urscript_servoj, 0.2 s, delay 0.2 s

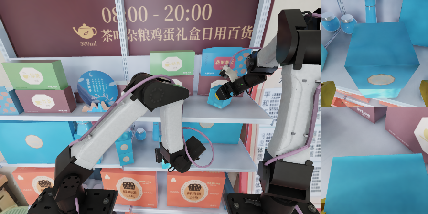R joints -12 108 75 -22 -38 -44, 465 -243 364, 56 51 -65, 69 -73 2, 69. L joints -58 144 56 28 -60 -54, 324 -2 147, 87 24 -43, 25 -97 -2, 93. Camera -246 0 670, 88 6 -47, 5 -100 -2
servoj([-0.2039, 1.8926, 1.3061, -0.3916, -0.6684, -0.7600]) # right
rq_move(68) # right
servoj([-1.0126, 2.5090, 0.9847, 0.4933, -1.0461, -0.9425]) # left
rq_move(3) # left

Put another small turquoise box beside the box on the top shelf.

servoj([-0.2045, 1.9135, 1.2981, -0.3743, -0.6689, -0.7603]) # right
rq_move(178) # right
rq_move(0) # left
